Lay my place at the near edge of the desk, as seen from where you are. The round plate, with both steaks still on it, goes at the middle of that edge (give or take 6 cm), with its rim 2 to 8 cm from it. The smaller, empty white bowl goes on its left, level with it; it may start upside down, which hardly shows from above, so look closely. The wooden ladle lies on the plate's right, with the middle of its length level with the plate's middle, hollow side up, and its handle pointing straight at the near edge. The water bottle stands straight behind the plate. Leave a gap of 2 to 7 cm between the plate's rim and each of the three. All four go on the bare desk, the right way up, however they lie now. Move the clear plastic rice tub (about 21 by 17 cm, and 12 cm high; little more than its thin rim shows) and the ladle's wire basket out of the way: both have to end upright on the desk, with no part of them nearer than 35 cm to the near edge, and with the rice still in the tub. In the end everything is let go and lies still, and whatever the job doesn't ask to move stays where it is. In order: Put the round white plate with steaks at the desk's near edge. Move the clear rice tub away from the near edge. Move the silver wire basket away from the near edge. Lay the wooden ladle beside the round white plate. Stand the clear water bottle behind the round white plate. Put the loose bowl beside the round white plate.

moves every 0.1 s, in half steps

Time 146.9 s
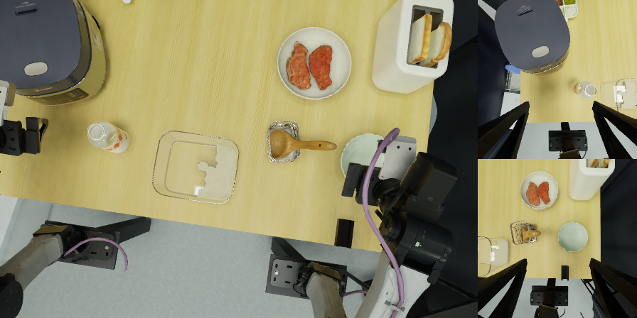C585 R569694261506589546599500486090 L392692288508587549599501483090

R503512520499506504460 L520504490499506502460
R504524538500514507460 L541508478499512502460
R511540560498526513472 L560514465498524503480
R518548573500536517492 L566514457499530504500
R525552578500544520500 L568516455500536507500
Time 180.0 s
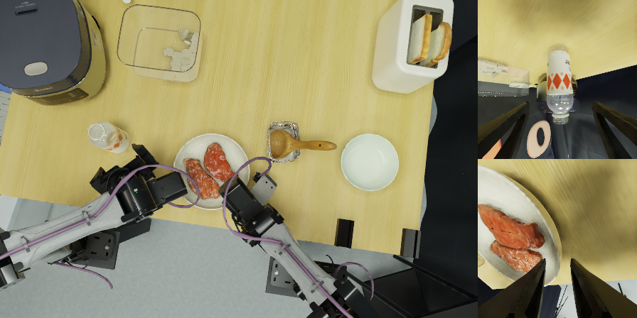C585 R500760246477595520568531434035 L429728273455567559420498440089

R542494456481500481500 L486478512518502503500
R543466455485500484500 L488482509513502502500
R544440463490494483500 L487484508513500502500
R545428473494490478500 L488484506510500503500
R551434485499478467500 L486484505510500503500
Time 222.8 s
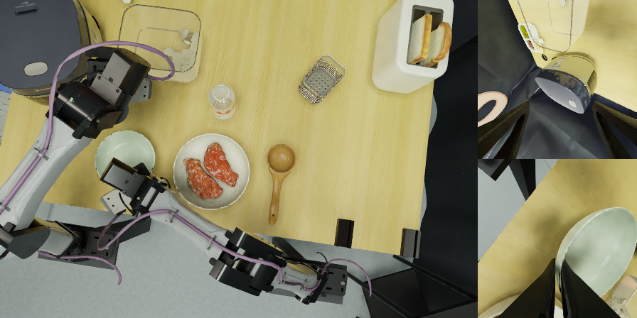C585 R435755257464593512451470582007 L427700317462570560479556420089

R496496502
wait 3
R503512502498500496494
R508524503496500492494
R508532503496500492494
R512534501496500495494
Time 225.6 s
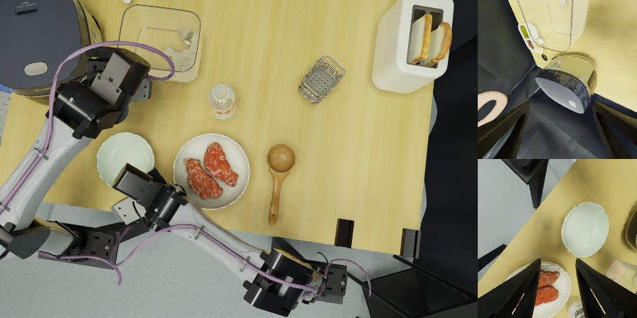C585 R447738252464592512450470581049 L426700317462570560479557420089

R554480478494502491500
R547500480493502490500
R540510482491502488500
R536512484493502490500
R535510486493502490500
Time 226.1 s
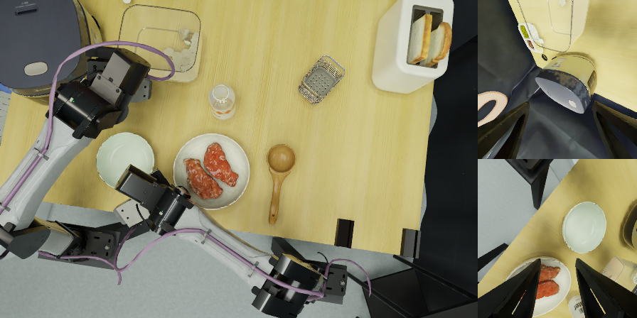C585 R449735251464593512450470581049 L426700317462570560479557420089

R534508488493502490500
R534508488493502490500
R534508488494502491500
R531508488493502492500
R531508488493502492500
R531508488493502492500
R531508488494502491500
R529508487494502491500
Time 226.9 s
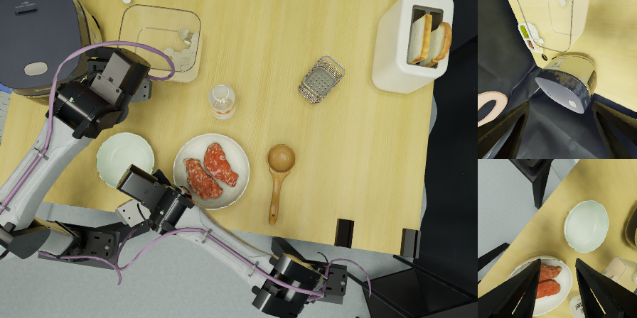C585 R450736251465593511449471581049 L426700317462570560479557420089

R526504489495502494500
R524502491496502495500
R524502491496502495500
R522500491496502495500
R520498493496502495500
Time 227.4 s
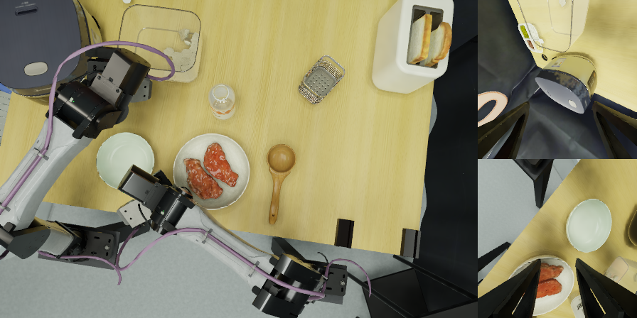C585 R451737250466593510449472581049 L426700317462570560479557420089

R520498493496502495500
R520498493496502495500
R519498494
R519498494
R516498495
R514498495
R512498494
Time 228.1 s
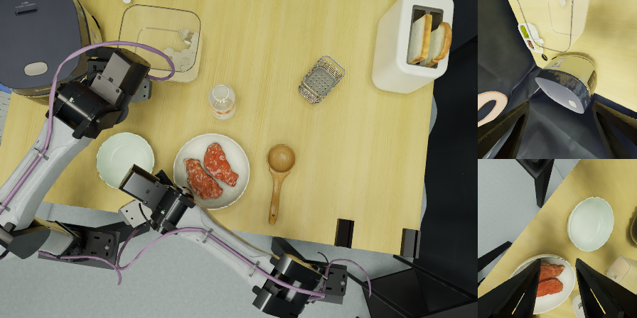C585 R452737250467594510449473582049 L426700317462570560479557420089

R512498494
R511498496
R511500496
R511502496
R510500497
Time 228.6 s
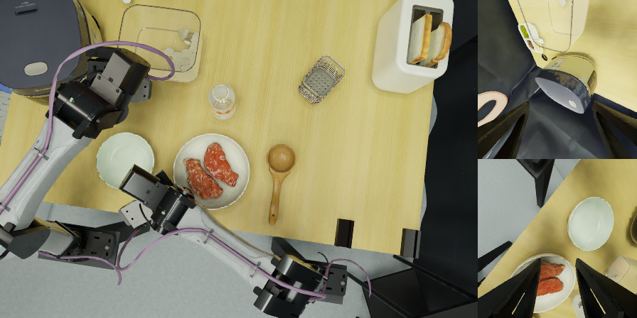C585 R452736250467594510449473582049 L426700317462570560479557420089

R508500496
R508502496
R508502496
R508500496
R508502496
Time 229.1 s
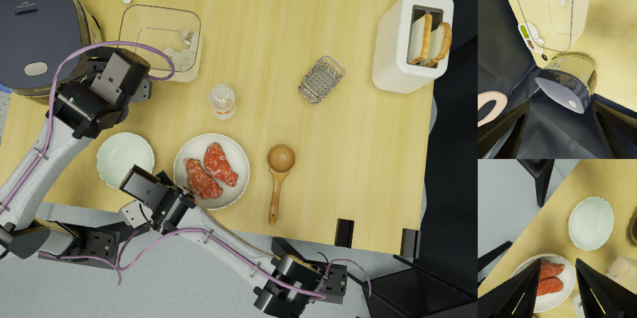C585 R452736250467594510449474582049 L426700317462570560479557420089

R508502496
R508500496
R508502496
R508502496
R508502496
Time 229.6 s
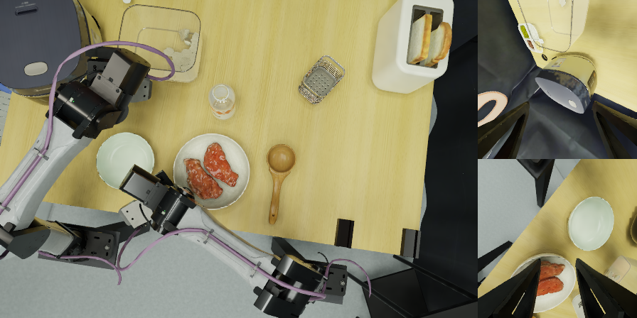C585 R452736250467594510449474582049 L426700317462570560479557420089

R508500496
R508500496
R508502496
R507502498
R507502498
R507502498
R507502498
done
